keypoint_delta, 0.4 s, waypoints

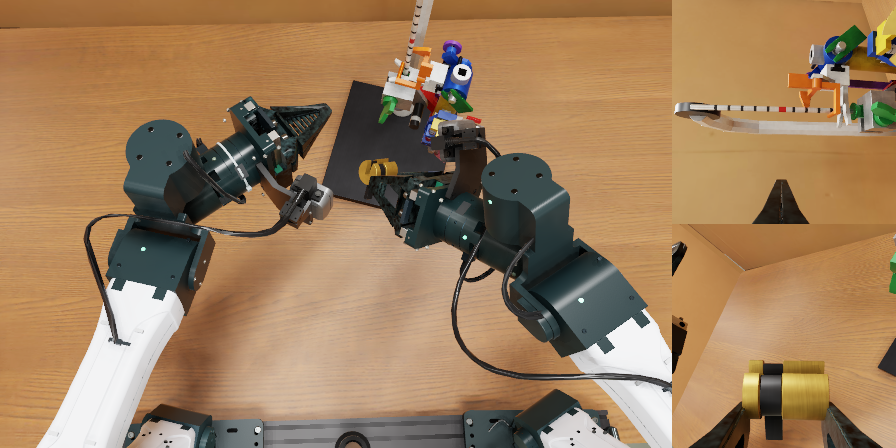R 61 602 252, -69 44 58, 70 61 37, 37. L -16 546 312, 80 4 60, -1 100 -5, 0. Camera 928, 0 95 32, 100 0 0

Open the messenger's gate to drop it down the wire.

R489483528543488551486451515 L498470490486489518485489516
